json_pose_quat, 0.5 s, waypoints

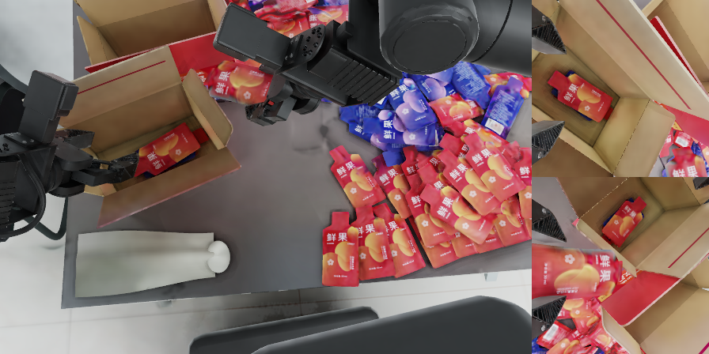R 481 14 243, 38 34 -86, 87 -44 21, 62. L 432 260 186, 47 -30 -83, -55 -83 -1, 78. Camera 150 49 833, 30 -4 -95, -13 -99 0
{"right": {"position": [0.481, 0.014, 0.243], "rotation": [0.039, -0.808, -0.526, -0.263], "gripper": 0.062}, "left": {"position": [0.432, 0.260, 0.186], "rotation": [0.077, 0.916, -0.277, 0.278], "gripper": 0.078}}

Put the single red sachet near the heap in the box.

{"right": {"position": [0.483, 0.125, 0.198], "rotation": [0.061, -0.651, -0.710, -0.262], "gripper": 0.051}, "left": {"position": [0.423, 0.307, 0.223], "rotation": [0.012, 0.962, 0.003, 0.273]}}
